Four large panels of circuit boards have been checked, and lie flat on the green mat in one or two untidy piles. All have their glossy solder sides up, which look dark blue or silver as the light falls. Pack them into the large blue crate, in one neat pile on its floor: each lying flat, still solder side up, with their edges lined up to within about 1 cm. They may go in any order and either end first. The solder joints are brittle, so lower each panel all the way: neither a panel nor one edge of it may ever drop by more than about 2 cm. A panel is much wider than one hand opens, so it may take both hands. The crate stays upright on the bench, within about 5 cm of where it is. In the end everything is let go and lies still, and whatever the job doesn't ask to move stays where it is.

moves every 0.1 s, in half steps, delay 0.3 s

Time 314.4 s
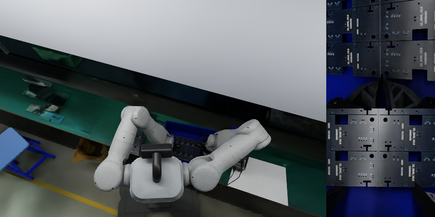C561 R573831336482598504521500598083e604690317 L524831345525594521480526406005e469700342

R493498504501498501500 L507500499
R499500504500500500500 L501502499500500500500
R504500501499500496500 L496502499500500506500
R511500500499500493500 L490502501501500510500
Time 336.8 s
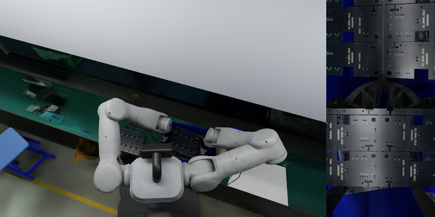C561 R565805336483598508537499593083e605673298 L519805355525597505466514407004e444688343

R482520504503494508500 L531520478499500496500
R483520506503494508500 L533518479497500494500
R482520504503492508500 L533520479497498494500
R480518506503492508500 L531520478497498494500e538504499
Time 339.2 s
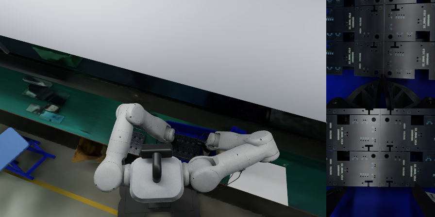C561 R572825336482598505524500597083e611691304 L524825348523597509479514403004e464696343

R470496507503496508500 L531496489499502493500
R472496508501496510500 L530494490499502493500
R470496507501496510500 L531496489499502493500
R472496506503496508500 L531496486499502493500
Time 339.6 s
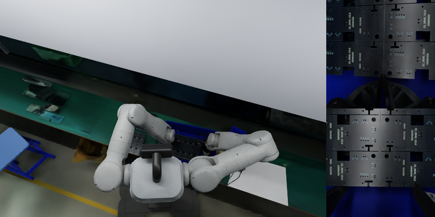C561 R572826336482598505523500597083e611692304 L524826348522597509480513403004e465696342

R470496504503496508500 L530496487499500493500
R469494506503496508500 L530496490499500493500
R469492506503498508500 L530494490499502493500
R467490507504498510500 L530492490499502493500
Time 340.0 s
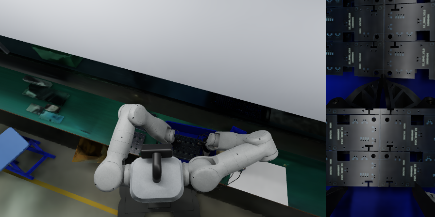C561 R572827336482598504522500598083e611693305 L524827347522597509481513403004e466697342

R469490506503498508500 L530490490499502493500
R469490506503496508500 L530490490499502493500
R469490506503496508500 L528492489499502493500
R469490506503498508500 L528492489499502493500
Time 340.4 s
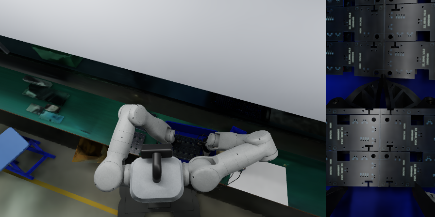C561 R573828336482598504522500598083e611693305 L524828348522597509481513403004e466697342

R469490506503498508500 L530490490499502493500
R467490504501498510500 L528490489499502493500
R469494503501496510500 L530494485499502493500
R469496500503494508500 L528498480499500493500
R477498500503496506500 L521500485
R483498500501498504500 L511500492499500496500
R489500500500498503500 L506500494499500499500
R496500499500498500500 L500502497499500501500
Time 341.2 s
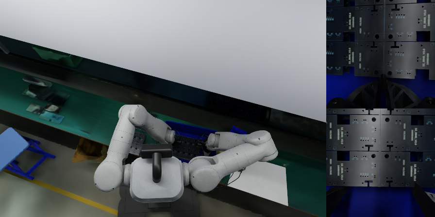C561 R573828336482598504521499598083e611694305 L524828347523597510482514403004e466698342

R501500499500500497500 L494502497500502506500
R507498496499500493500 L487500499501504510500
R507488499 L492490500501502507500
R500478500 L497478503
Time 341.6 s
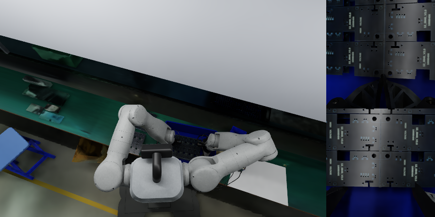C561 R573829336483598504520499598083e611693306 L524829347522597509482514403004e466698342

R497458494500506500500 L503456506500508500500
R493442487500514500500 L501440513500514500500
R477418491500518500500e493436456 L489414534503520500500
R463398497501522501500e486426452 L477394542503524500500
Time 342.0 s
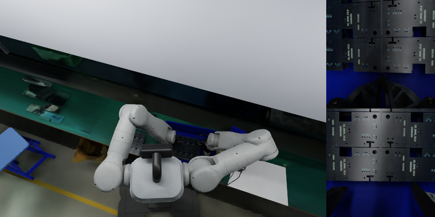C561 R574825336485599504521499598083e610690305 L523826346519598509479513403004e467694342

R446392508501518501500 L463386554507518499500e432414480
R442396515503514500500 L455390551507514499500e421424477
R433400524503508500500 L442396544504508499500
R431404529 L438400545504504499500
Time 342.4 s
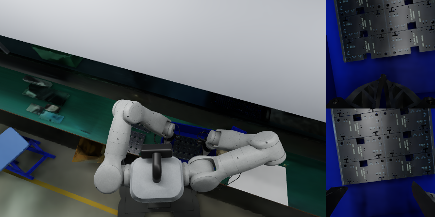C561 R569808334486599505536501593083e608678298 L519809351520598506465513407004e461680338

R419414535503500500500 L422410546504502499500
R412424536e499506516 L415420548506502497500
R432458525e494502528 L435454534e436476473
R456486515504498501500 L459482521e458496488
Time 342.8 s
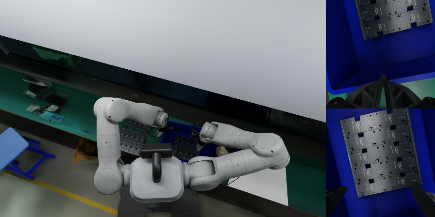C561 R554787339487599505543501590083e604669293 L506788360522597507458515410004e445666332

R472500508 L472498508
R473500507e474482534 L472500508500500500500
R473500507e467474535 L472500508
R476500510 L472498508
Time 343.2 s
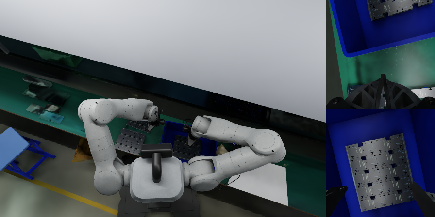C561 R544782342486599507543500590083e603669298 L496782366522597509458518411004e436661327

R473500510500500500500 L472498508503500500500
R473500510 L473498510
R474502511e470486530 L473500510
R474504511e467484532 L473502510
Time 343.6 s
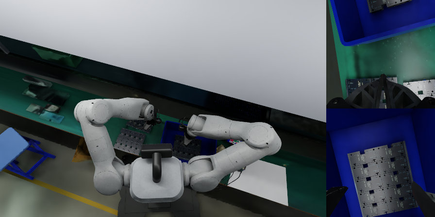C561 R538782344486599507543500590083e598666304 L491782368522597509458518411004e432661327

R474504511 L470504510e472508497
R473506510 L470504510e472508497
R473506510 L472504508
R473506510 L473506507501500499500
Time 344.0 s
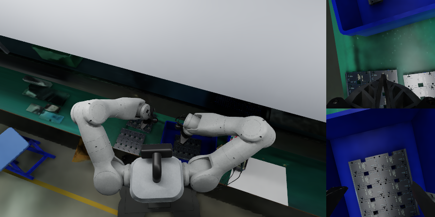C561 R533782346486599507543500590083e593664310 L485782369523597510458519411004e429662326

R473504510 L472506508
R473504510 L470506507
R483502508 L482502504
R482504510 L482502507500498500500
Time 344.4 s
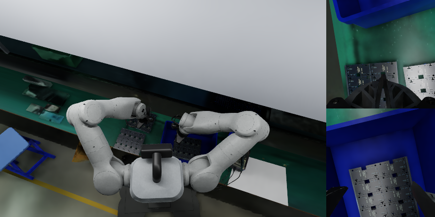C561 R528783347486599507543500590083e589664315 L479783371523597511458520412004e425663325

R477504511500498500500 L477504508501498499500
R473506513 L470506510
R474506514 L472506508
R474506514501498499500 L473504510500496500500
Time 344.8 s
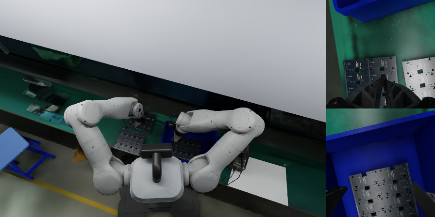C561 R524784349486599507543500590083e585664319 L475784373523597511458520411004e423663325

R474504514 L473506510
R473504513501496501500 L472506508e476512496
R473506513 L472506508503498500500e475512494
R483504508 L483504506
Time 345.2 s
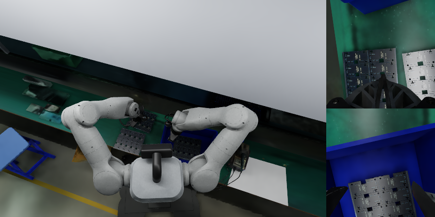C561 R518786352487599506542500591083e580665324 L469785375524596512460521411004e419665324

R484504510 L483506506
R480506514500498500500 L479508510
R476508518 L473510513500498500500
R476508518 L474510511
